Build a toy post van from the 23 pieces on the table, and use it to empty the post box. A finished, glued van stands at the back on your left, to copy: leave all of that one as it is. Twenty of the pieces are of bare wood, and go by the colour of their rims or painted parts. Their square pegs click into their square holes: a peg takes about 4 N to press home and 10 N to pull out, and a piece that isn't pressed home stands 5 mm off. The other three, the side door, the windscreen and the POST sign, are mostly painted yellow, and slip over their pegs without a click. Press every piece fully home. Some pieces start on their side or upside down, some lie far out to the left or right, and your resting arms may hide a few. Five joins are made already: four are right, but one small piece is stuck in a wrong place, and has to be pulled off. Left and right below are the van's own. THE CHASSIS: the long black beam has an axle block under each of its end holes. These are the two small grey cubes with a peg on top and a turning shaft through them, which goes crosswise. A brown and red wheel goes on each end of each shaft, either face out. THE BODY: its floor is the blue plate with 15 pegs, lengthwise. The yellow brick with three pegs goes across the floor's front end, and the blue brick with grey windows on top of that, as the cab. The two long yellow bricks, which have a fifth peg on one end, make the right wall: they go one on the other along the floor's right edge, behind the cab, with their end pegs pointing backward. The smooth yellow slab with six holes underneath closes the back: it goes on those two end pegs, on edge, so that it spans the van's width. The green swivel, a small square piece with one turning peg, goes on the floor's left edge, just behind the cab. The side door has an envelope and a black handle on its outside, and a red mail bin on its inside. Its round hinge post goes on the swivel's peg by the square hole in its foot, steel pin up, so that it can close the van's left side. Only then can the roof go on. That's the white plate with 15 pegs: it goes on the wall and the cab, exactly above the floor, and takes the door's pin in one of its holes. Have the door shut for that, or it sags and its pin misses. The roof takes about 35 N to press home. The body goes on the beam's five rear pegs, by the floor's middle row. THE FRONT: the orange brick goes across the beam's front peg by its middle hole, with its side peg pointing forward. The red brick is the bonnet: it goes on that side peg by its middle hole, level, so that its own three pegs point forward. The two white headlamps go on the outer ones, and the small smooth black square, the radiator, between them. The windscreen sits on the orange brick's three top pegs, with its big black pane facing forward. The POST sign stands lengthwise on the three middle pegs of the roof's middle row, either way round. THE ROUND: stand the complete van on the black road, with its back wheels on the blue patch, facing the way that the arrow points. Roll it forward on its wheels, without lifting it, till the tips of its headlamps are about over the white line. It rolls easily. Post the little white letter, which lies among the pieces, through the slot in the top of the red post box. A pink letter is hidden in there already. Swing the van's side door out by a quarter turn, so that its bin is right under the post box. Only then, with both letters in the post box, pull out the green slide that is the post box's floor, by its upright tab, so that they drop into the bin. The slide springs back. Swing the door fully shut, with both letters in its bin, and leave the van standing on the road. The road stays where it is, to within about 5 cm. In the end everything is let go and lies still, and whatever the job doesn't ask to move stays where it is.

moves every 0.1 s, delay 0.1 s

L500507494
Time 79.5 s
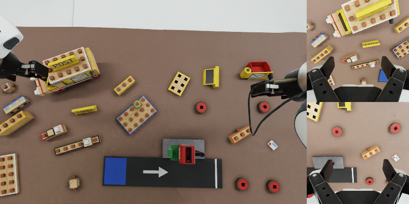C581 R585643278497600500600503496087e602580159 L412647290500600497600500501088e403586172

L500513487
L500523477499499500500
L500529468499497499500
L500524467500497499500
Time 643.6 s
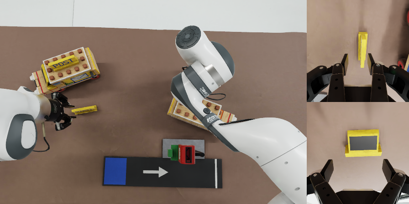C581 R563700310544590498508499600086e585617206 L425699270522598504480500598041e403581161

R503512509499498495500 L512515513500500496500
R503511508499498495500 L511514511500500496500
R500508507499498496500 L510513510499500496500
R500506506500499497500 L509510509499500496500
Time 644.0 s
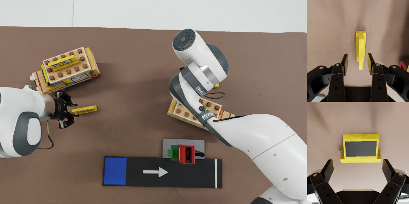C581 R565708312548588497506500600086e584622208 L426703272522597504481500598041e403582164

R500503505 L508507509499500496500
R500501505 L507505509500500496500
R500500505 L507504509500500496500
R500500505 L507504509500500496500
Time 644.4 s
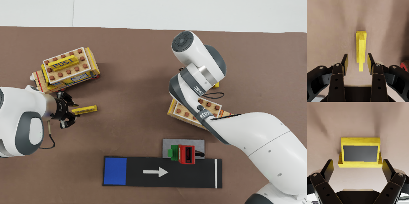C581 R566711312549587496506501600086e583624209 L427704272522597504481500598041e403583165

R500501505 L507504509500500496500
R500500504 L506504508499500497500
R499498504 L504504506
R498496503 L502502504
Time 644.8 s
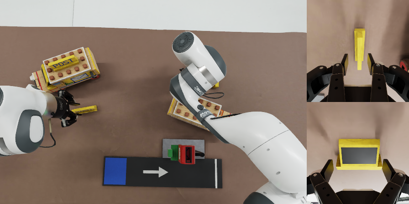C581 R567712312549587496506501600086e583625209 L428704273525597504481501598041e403583167

R497495503
R497494503
R497494503 L499498498
R497494502 L499498497
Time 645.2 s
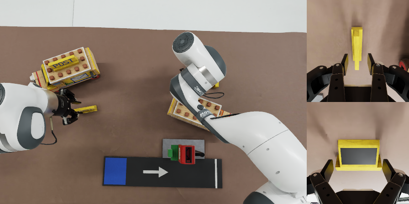C581 R567713313549587496506501600086e583625209 L429705275526597504481501598041e403584169

R498495502 L499498497
R498495501 L499498496
R499496500 L499498497
R500497500 L499498497
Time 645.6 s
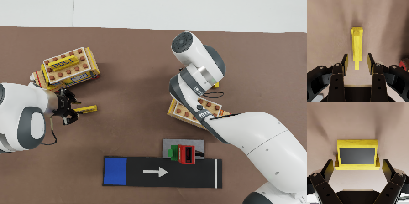C581 R567712313549587498505500600086e583625209 L429705275526597504481501598041e403584169

R501498499 L499498498
R501499498 L499498498
R501500498 L499497498
R501500498 L499497498
R501500498 L499498499
R501500498 L499498499
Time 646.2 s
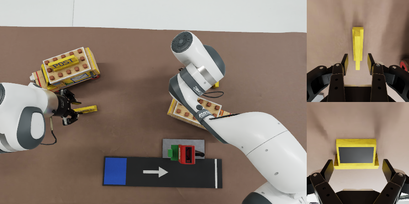C581 R567711314549587498505499600086e583625209 L429705274526597503481502598041e403584168

R500500498
R500500498
hold
hold
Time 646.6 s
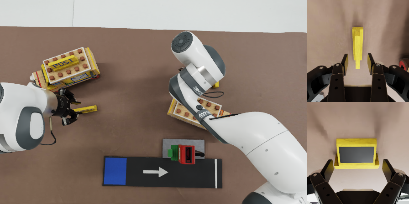C581 R567711313550587498506500600086e583625209 L429705274526597503481502598041e403584168

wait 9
R503506499 L501507500
R506511499 L503512501
R507513499 L504515501
R508514500 L504516504
R508514502 L504517506
R507513504 L505517508
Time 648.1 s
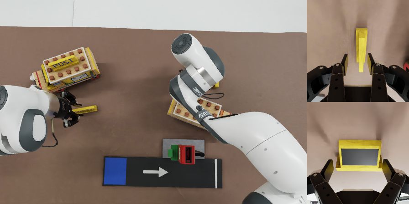C581 R568714312550586496505501600086e583625209 L429707272525597503481502598041e403584168

R506512504 L505517509
R506512504 L505518510
R506512505 L506519510
R505511505 L505517510
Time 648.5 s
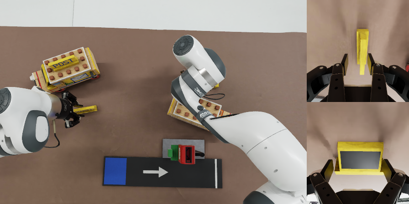C581 R570716312550586496505502600086e584625210 L430709272525597503482502598041e403584169

R504509505 L505515510
R503507505 L504512510
R502506505 L504510510
R502506505 L504509510
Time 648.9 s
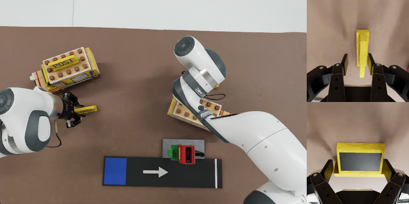C581 R570717312550586496505502600086e584625210 L430711272525597503481502598041e403585170

R501505505 L504509510
R502505504 L504508509
R502503503 L504506507
R501502502 L504503506
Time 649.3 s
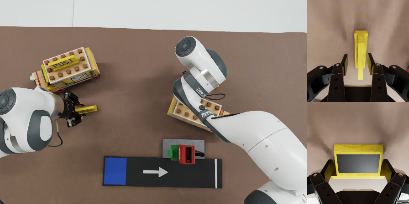C581 R571719313549587497506500600086e585625210 L430713274525597504481501598041e403586172

L503500504
L501498502
L500497500
L499498499
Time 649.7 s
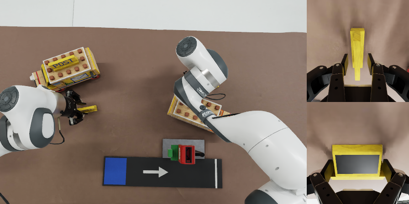C581 R571719313549587497506500600086e585625210 L431714275525597504481501598041e403586174

L499498498
L499499497
L499499497
L498499497
L498499497
L499499497
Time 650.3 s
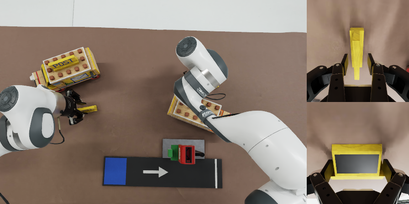C581 R571719313549587497506500600086e585625210 L431713275526597504481501598041e403586174

L499499497
L500499497
L500499497
L500499497
L499499497
L499499498
L499498498
L499498499
L499498499
R500499500500501500460 L499498499501500500460
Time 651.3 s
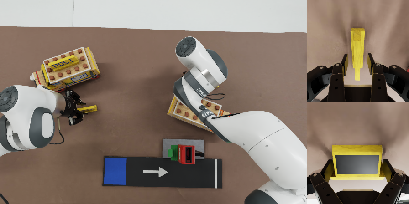C581 R571719313549587498506500600086e585625210 L431714275526597503481502598041e403586174

R500499500500501500460 L499499499500500500460
R500499500500501500460 L500499499500500500461
R500500500500500500460 L500500500500500500476
R500500500500500500460 L500500500500500500489
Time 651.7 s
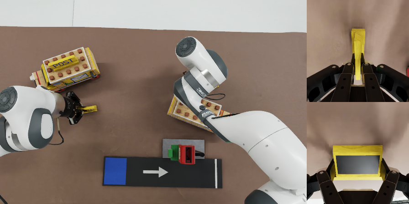C581 R571719313549587498506499600074e585625210 L431713274526597504481501598011e403586173

R500500500500500500460 L500500501500500500490
L500500501500500500490
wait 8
R500490500 L500490501
R500480500 L500480500
R505463496501501504490 L495464494500501501490
R510448491502501508490 L489451487500501502490
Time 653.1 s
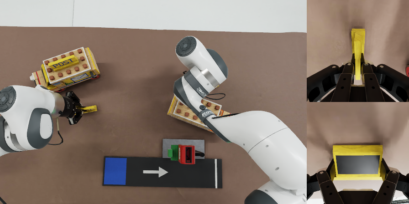C581 R571717314549587498506498600074e586623209 L431710274526597503482502598011e403585170

R516441483504502515490 L480442476501503504490
R520441475505502522490 L472438468501505507490
R522451471505501523490 L469446464501506509490
R522460468504500521490 L469455464501507509490
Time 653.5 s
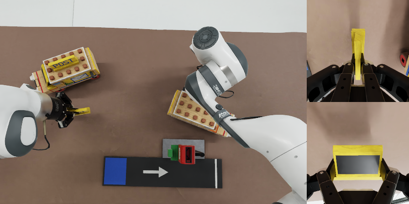C581 R574700314534594503511492599074e593612203 L426692268523597502484501599011e403581158

R518470467503500519490 L470463466502507509490
R509483472502499513490 L477478476501506507490
R507485475502499513490 L477479477501507508490
R505485477503500515490 L476477477501507508490
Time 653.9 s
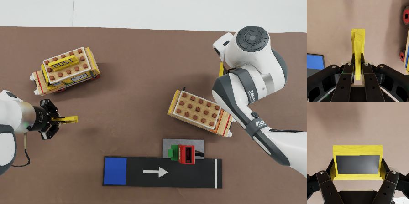C581 R580693310521597506514491599074e601600194 L421682261518598502488500599011e405578145

R507481477503500517490 L473472474501508509490
R508483480503500513490 L477477480501506507490
R509481478503500513490 L476475478501506507490
R506481477504500514490 L475473476501507508490
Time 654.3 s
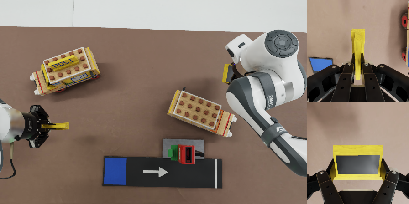C581 R581689307508599509517490598074e605594188 L416674254513599501494500600011e405578137

R506480475504500516490 L472470474501508508490
R507484478504500512490 L477477480501506507490
R509484477504500512490 L476475479501506507490
R506484475504501514490 L475473477501506507490
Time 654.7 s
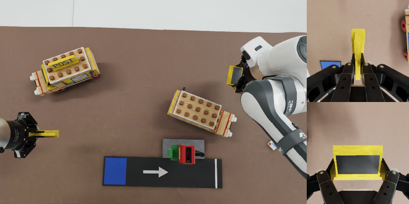C581 R583685303494599512519489598074e607589181 L411665247508600500499500600011e406579128

R506483473505501516490 L473469475500507507490
R507486477504501512490 L477476481501505506490
R508487474505501512490 L476473481501504505490
R505488471505502515490 L475471480501504505490
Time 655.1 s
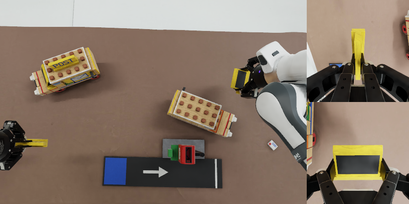C581 R584682299481597514522490597074e608586175 L407658241505600499503501600011e407580122

R504489471506502515490 L475471480501504505490
R506490465506502517490 L479478487501503504490
R505491460507503520490 L485486494501503504490
R502493455507504522490 L489493499501503503490
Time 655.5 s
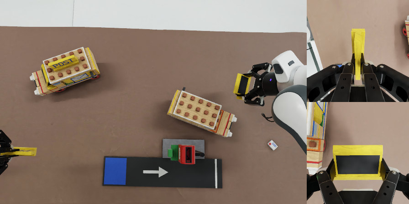C581 R584679293463591517525492596074e607582167 L403651235503600500505500600011e408581116

R502494452507504522490 L490497502500502503490
R497495450506504522490 L490498502500502503490
R492494450506504523490 L490498503500502503490
R484493452506504524490 L492498503
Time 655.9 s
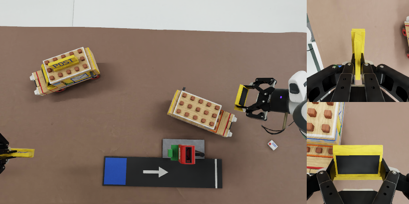C581 R582679282442578523530494595074e605580159 L401650235502600500505500600011e408581115

R478493455506504524490 L495499503
R473496460505504522490 L498499503
R472498466505503519490 L500500502
R475499472505503515490 L501500502
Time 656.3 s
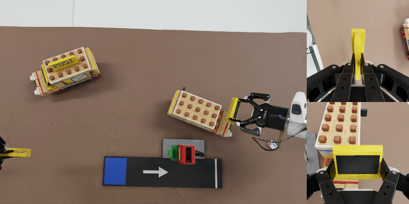C581 R572679270424559527533500594074e602578152 L400650235500600500507500600011e407581115

R482498480504503511490 L501501502
R488501486504503507490 L501501502
R492502490504503505490 L501501502
R494504492504503504490 L501501502
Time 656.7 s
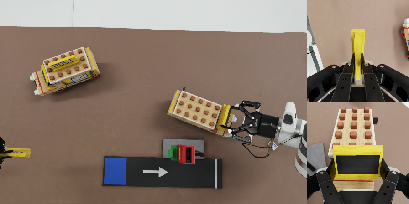C581 R567681265419552527533502594074e601578151 L400650235500600500507500600011e407581115

R495505494503503503490 L501501502
R497504496503503502490 L501501501
R499505498503503501490
R500506500503503501490
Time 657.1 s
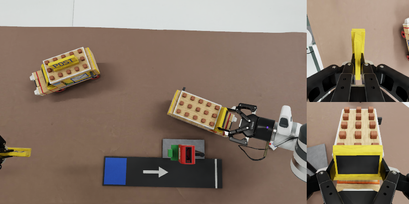C581 R565683264418551528533503594074e601578151 L400650236500600500507500600011e407581115

R501508501503503501490
R501510502503503501490
R501509503503503501490
R501507503503503501490
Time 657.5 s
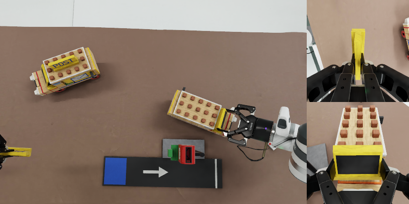C581 R564684263418550528533503594074e601578152 L400650236500600500507500600011e407581116

R502504503503503500490
R502502503503503500490
R502501503503503500490
R502501503503503500490
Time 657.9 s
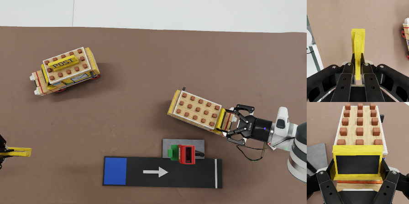C581 R564685263418550528534502594074e602578153 L400650236500600500507500600011e407581116

R502502501502502500490
R501501500
hold
hold
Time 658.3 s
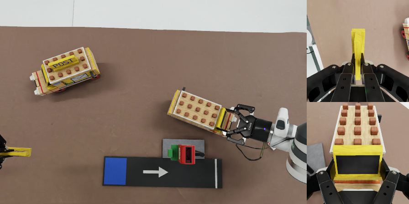C581 R565686264419549530535501594074e602578153 L400650236500600500507500600011e407581116

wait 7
R499501500
R498503500499500498490
R498504500
R497505500
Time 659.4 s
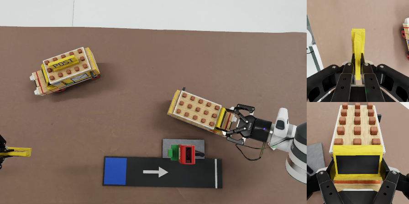C581 R564686264419550531535500594074e602578153 L400650236500600500507500600011e407581116

R497504500
R498504500
R498504500
R498504500
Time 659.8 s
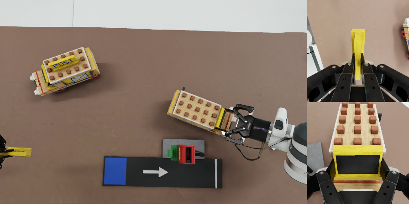C581 R564687264420551531535500594074e602578153 L400650236500600500507500600011e407581116

R498504500
R498504500
R498504500
R498504501
R498503501
R499503502
R500502502
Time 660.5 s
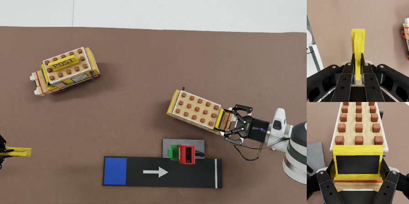C581 R563688264420551530535500594074e602578153 L400650236500600500507500600011e407581116

R501501503
R501500503
R501500503
R501500502
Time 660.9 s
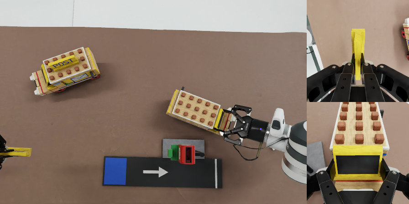C581 R563689264420551530536501593074e602578154 L400650236500600500507500600011e407581116

R501500502
R501500502
R501501502
R501501502
R501501502
hold
R500501501
hold
R501501500
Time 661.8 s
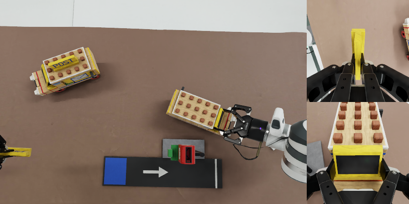C581 R563689264419551530535501594074e602579155 L400650236500600500507500600011e407581116

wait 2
R501501500
hold
R501502500
R501503500
R501504500
R501504500
